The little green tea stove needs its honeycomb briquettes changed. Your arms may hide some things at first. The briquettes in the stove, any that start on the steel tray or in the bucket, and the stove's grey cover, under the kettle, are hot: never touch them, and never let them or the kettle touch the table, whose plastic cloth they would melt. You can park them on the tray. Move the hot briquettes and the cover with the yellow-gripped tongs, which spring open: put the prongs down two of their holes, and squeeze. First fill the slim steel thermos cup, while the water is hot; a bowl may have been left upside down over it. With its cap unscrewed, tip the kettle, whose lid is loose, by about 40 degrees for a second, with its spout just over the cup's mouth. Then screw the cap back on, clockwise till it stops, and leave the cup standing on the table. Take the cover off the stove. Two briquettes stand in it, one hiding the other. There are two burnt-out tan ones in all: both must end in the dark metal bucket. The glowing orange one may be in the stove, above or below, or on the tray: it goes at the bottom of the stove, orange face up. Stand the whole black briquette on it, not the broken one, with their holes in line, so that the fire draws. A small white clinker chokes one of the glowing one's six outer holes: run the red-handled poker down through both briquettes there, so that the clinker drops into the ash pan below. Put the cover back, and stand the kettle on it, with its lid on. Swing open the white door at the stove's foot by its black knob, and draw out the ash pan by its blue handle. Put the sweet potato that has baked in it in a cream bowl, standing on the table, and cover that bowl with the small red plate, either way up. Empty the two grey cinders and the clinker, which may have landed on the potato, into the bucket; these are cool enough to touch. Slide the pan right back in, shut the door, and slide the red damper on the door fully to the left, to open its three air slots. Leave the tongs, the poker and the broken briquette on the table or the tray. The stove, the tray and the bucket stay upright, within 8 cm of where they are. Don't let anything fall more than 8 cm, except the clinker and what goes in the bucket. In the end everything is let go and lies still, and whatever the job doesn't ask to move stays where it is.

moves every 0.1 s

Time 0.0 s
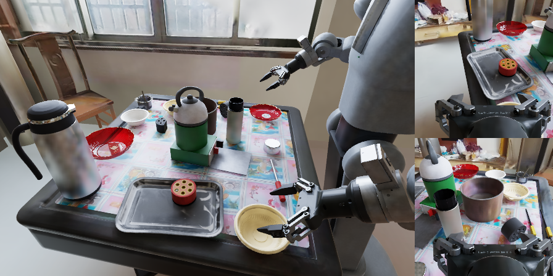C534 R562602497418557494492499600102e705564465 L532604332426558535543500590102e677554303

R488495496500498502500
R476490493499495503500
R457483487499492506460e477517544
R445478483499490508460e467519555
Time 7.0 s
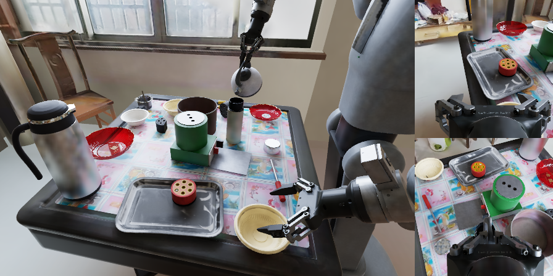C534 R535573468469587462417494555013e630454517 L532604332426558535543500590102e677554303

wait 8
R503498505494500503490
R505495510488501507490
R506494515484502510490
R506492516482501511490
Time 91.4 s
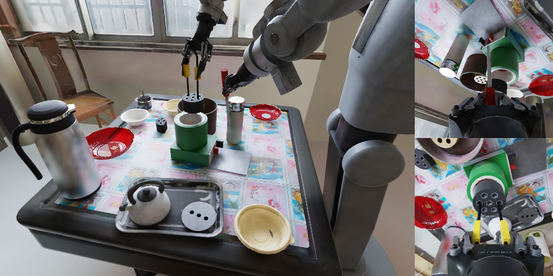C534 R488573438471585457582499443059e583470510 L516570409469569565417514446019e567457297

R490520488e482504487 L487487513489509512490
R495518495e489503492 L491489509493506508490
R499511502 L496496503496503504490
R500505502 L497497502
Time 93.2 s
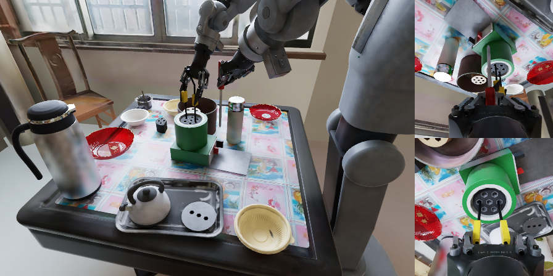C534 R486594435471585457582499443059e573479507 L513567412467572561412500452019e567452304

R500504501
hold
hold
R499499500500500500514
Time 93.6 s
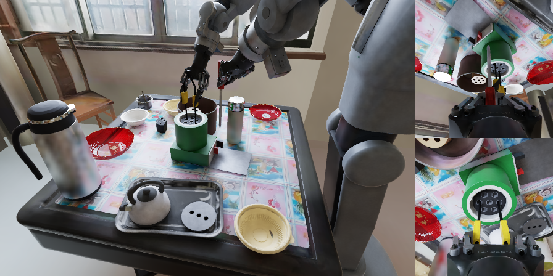C534 R486595435471585457582499442060e573480507 L513567412467572561412500452019e567452304

hold
hold
R501500500500500500491
R501500500500500500489
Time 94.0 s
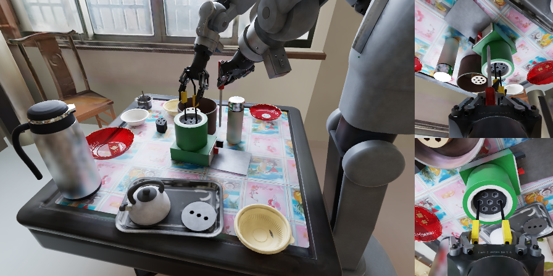C534 R486595435471585457582499442066e573480507 L513567412467572561412500452019e567452304

R500500500500500500491
hold
hold
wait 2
R500487501
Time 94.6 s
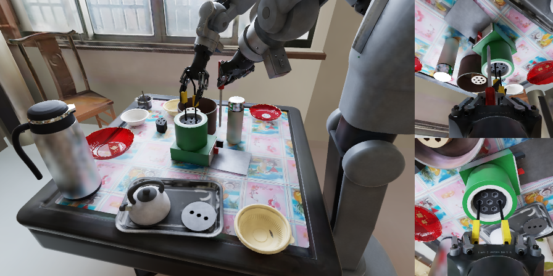C534 R486594436471585457582499442062e574479507 L513567412467572561412500452019e567452304

R500473501
R498460501
R499456500
R501460506 L488499509
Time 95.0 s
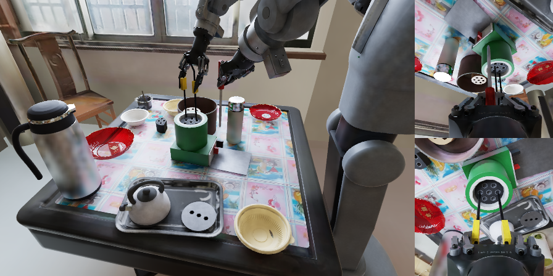C534 R486580436471585457582499443062e578473508 L512567412467572561412500452019e566452305

R503465510 L477499518
R510479529 L460498530
R517490544 L450498538
R520498552 L445496540
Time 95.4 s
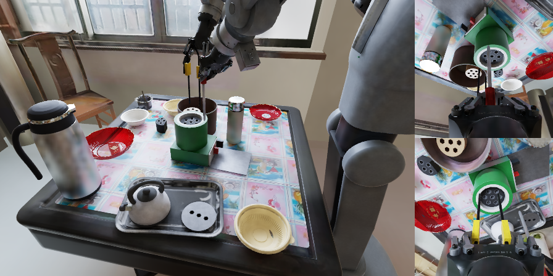C534 R490573448471585457582499443062e588469513 L497567425467573561412500452019e556453317

R520498549 L447495538e471515532
R515498536 L457500529501499501490e476516525
R510498525 L468505522
R506499510 L484513512
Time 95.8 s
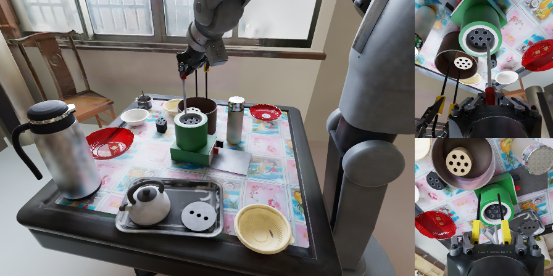C534 R495572461470585457582499442062e596470519 L482568435466572561413500451019e547458327

R502500504 L493515506
L499511501
L500504500
hold
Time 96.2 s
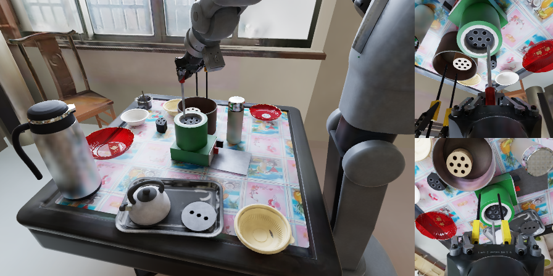C534 R496572462471585457582499442062e597470520 L481572436466572561413500451019e545460329

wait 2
L501505500500501501490
L502510500
L503514499
L503514499
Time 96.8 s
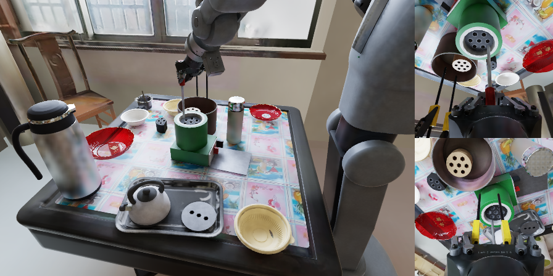C534 R496572462471585457582499442062e597470520 L481575436466571561412499452019e544462330

L501512500
L501513500
L500514500
L500517499
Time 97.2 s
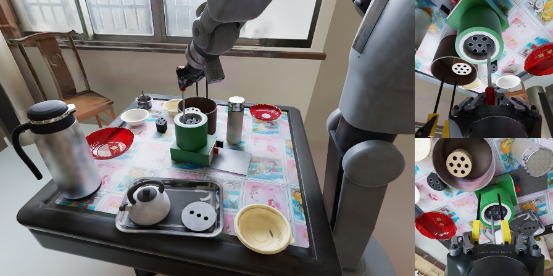C534 R496572462471585457582499442062e597470520 L482580437466571562412499452019e542465331

L500521499
L500524499
L501526499
L500526499
